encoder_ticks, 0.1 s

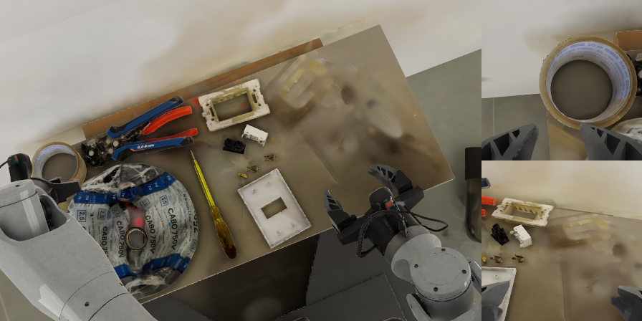R joints -137 -75 87 -107 8 3 -2, 261 -213 140, 81 11 -58, 15 -99 3, 79. L joints 75 -101 -120 -71 59 44 -42, 455 276 84, 38 -1 -93, -8 -100 -2, 30. Camera 119 40 1276, 21 -8 -97, -36 -93 0
485,1190,3042,826,2139,2081,2028,79,2898,896,679,1243,2715,2554,1570,30

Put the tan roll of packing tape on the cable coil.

485,1190,3042,826,2139,2081,2028,79,2879,894,657,1261,2698,2550,1589,30
